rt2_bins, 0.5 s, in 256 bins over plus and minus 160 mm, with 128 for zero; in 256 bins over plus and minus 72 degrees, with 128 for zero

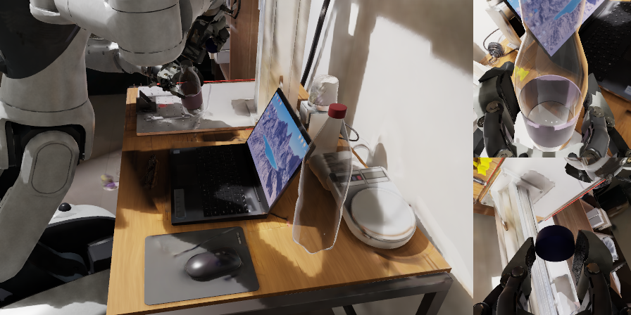R 370 -176 305, 32 47 -82, -48 83 29, 43. L 334 -112 162, 39 -90 -18, -89 -32 -32, 70. Camera -129 -1111 624, 45 71 -54, 86 -52 3

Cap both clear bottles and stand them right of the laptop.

0 128 128 128 128 128 128 255 192 128 135 143 113 139 192
